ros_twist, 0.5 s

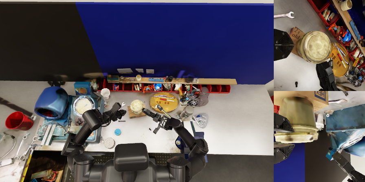R 479 -82 194, 52 85 -3, 2 2 100, 27. L 437 80 256, 43 -50 -75, -75 -66 1, 0. Camera 61 -39 1402, 45 2 -89, 2 -100 -1

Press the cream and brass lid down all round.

right_twist: {linear: {x: -0.021, y: -0.036, z: 0.002}, angular: {x: 0.00, y: 0.00, z: 0.00}}
right_gripper: {position: 0.029}
left_twist: {linear: {x: 0.083, y: -0.070, z: -0.020}, angular: {x: 0.20, y: 0.16, z: -0.02}}
left_gripper: {position: 0.000}
